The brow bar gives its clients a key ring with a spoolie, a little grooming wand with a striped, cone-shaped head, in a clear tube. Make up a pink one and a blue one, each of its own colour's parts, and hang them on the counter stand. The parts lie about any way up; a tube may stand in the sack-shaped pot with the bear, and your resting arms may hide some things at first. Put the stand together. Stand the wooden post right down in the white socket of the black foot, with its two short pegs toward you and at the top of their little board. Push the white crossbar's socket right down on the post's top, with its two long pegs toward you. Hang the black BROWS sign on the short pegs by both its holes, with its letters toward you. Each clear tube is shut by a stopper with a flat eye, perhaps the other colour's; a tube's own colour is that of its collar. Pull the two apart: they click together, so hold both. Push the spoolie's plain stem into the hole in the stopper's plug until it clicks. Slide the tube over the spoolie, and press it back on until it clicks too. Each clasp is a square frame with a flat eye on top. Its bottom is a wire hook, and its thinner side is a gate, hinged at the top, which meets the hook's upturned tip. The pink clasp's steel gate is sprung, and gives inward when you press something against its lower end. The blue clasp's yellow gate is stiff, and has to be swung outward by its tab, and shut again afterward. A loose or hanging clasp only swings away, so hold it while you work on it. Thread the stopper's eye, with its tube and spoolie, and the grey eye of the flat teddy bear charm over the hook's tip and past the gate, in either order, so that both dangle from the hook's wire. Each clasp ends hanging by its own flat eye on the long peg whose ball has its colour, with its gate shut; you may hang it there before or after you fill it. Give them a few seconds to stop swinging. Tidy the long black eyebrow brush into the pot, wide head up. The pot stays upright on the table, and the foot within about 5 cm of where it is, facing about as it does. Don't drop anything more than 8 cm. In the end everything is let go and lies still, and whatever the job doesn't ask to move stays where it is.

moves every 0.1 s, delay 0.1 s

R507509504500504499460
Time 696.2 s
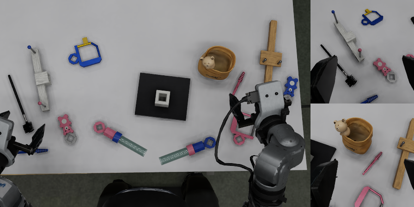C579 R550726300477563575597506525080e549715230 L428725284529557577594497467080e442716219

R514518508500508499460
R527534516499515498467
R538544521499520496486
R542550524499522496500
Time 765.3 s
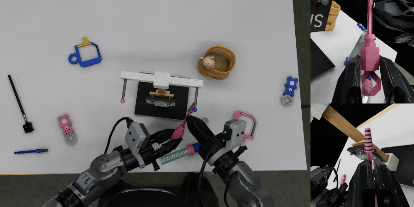C579 R516727284441520578565570531004e550710203 L512738276589512544544452424022e439715224

R498505495 L500496502
R498507495499500499496 L501495503502499498490
R497508495498499499496 L501493505502499498490
R498507496497499499496 L500492506503499498490
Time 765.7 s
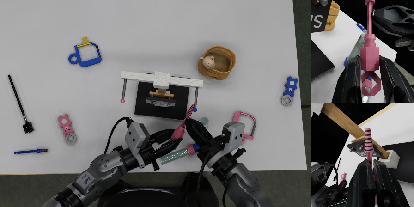C579 R515728283441519578564570532004e550710202 L512737276589511544544452424022e439715224

R498508495497499499496 L500492506503499498490
R498510493496499498496 L500489507504499497490
R497511493496499498496 L501489507504499497490
R497511493496498498496 L501489507504498497490
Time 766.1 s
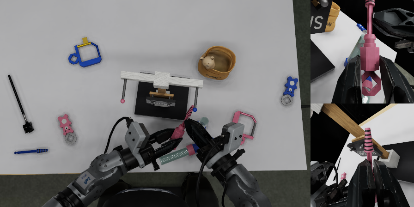C579 R515728283441519579565569532004e550710202 L512737276589511544544452424022e439715224

R498510494496498499496 L501489508504498497490
R498510494495498499496 L501488507504498497490
R498510494495498499496 L500489507503499497490
R498510494495498499496 L500488507504499497490
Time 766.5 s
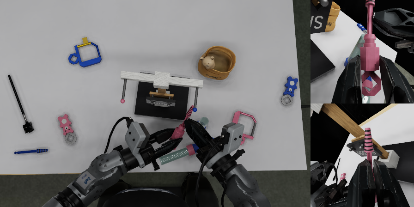C579 R515728283441518579565569532004e550710202 L512737276589511544544453424022e440715225

R498510494495498499496 L501489507503499497490
R498510493495498498496 L501490506503498497490
R497511493495498498496 L500491505502498497490
R497512492494498498496 L500493504502499498490
R497514492494498498496 L500494503
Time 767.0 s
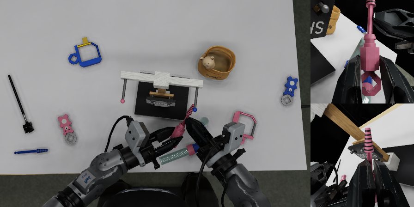C579 R515726284442517579565569533004e550710202 L512736277589510545544453424022e440715225

R497514491493498498496 L500494503
R497512493494498498496 L500497501
R498511493495498499496 L499500500500500500490
R498510494496499499496 L499503498
R499509495497499499496 L499506496498501501490
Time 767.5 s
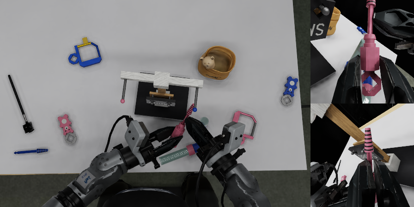C579 R515726284442516580564569533004e549710202 L512736277589509545544453423022e440715225

R499509496497499499496 L499509495497501502490
R500509496497500499496 L499511494496501503490
R500509496497500498522 L499511494497501503490
R500509496497500498522 L499510494497501503490
